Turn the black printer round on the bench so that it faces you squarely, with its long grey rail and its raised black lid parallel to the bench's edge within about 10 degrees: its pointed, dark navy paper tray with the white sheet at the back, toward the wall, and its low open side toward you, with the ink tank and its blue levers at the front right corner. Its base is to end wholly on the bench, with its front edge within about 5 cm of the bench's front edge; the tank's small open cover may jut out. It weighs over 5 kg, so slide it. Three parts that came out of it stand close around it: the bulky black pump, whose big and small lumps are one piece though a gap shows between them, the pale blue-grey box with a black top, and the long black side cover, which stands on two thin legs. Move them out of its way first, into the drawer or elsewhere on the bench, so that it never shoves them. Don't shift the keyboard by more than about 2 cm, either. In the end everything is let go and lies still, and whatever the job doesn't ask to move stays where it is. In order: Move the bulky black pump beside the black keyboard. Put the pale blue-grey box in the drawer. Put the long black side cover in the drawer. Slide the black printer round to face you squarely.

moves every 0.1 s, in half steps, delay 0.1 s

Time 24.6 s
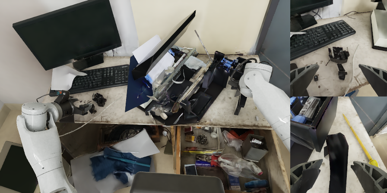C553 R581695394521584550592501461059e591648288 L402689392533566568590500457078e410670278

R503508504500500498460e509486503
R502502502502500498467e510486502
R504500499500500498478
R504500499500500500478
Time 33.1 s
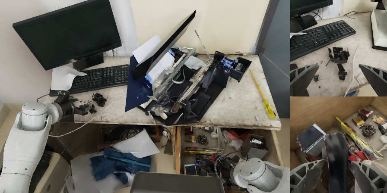C553 R538731321462584539572500569051e612636251 L402688391533565568590501456078e384647267

R512426510506498497500 L560468469507508495500
R519406521511496494500 L578458458509512495500
R536398549524490486506 L596454451511514494500
R547402570533484481506 L605452447511514492500
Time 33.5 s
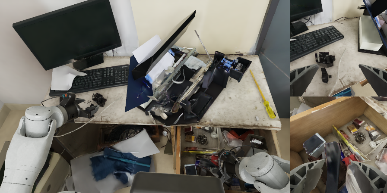C553 R542714326465582545569490572054e615626248 L418681383540560569586500450078e385649260

R557406580537484478508 L615458448509514493500
R559410584539484478505 L618464454507512495500e511514476
R566420587543482475507 L623474459506510497500e510512488
R575432592546482473505 L627486460504512499500
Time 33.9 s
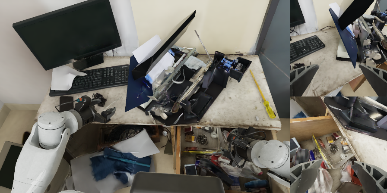C553 R553696343470571563554458573063e617618246 L441674374547555569583500444078e389654255

R585448592546482473507 L632492464502512498500
R587458592546480471505 L633496470502508498500
R591464593548482470506 L635498473502508498500
R590464596548482472500 L637498473500510498500e530530550
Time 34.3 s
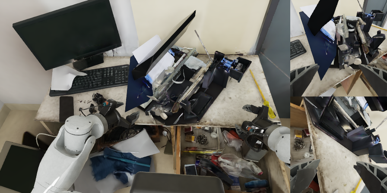C553 R568686360471554579534428561070e617616245 L463675369550554567580500440078e394660258

R586472598546482473506 L635498473500510498500e533528558
R581472603548482472500 L635502471500510500500
R561482608543484475500 L630502480500508498500
R545490610537488478500 L622500489502508498500e564532559
